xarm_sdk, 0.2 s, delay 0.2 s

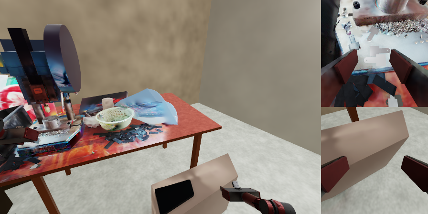R 631 -416 -272, 74 1 -67, 1 -100 -1, 92. L 614 624 77, 65 14 -74, 21 -98 0, 56. Base. Camera 80 1 505, 91 0 -41, 0 -100 1
right.set_servo_cartesian([631.3, -416.0, -271.6, -179.5, -48.0, 0.3])
right.set_gripper_position(846)
left.set_servo_cartesian([613.6, 624.1, 77.4, 179.8, -42.0, 12.1])
left.set_gripper_position(519)
base.move(0.0, 0.0, 0.0)

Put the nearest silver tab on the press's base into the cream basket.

right.set_servo_cartesian([631.3, -416.0, -271.7, -179.5, -48.0, 0.3])
left.set_servo_cartesian([615.2, 625.1, 75.6, 180.0, -42.7, 11.4])
left.set_gripper_position(394)
